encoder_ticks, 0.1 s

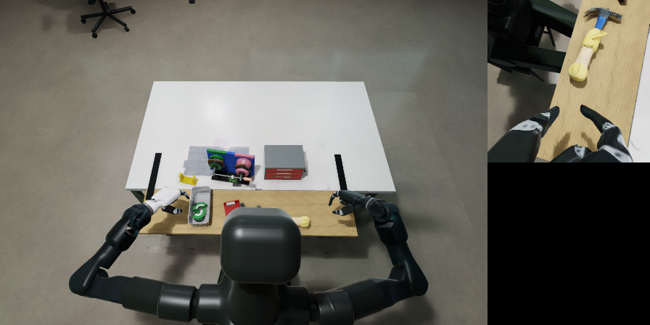R joints -28 -64 4 -11 3 17 59, 387 -307 177, -17 47 -87, 95 30 -3, 26, tips 8 93 173, 9 138 188, -5 90 119, -23 94 124, -42 95 121. L joints -21 73 -15 -22 2 8 -28, 384 297 165, -1 -36 -93, 92 -36 13, 50, tips -14 103 166, -14 175 173, 1 110 113, 22 112 112, 38 116 113. Camera -89 12 1257, 53 4 -85, 4 -100 -1
1729,1318,2093,1927,2082,2242,2715,26,8,93,173,9,138,188,-5,90,119,-23,94,124,-42,95,121,1807,2879,1877,1796,2067,2142,1728,50,-14,103,166,-14,175,173,1,110,113,22,112,112,38,116,113

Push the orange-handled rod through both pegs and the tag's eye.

1733,1316,2093,1920,2084,2249,2704,32,8,93,173,9,138,188,-5,90,119,-23,94,124,-42,95,121,1818,2903,1896,1815,2005,2160,1704,55,-14,104,166,-14,175,173,1,110,113,22,112,112,38,116,113
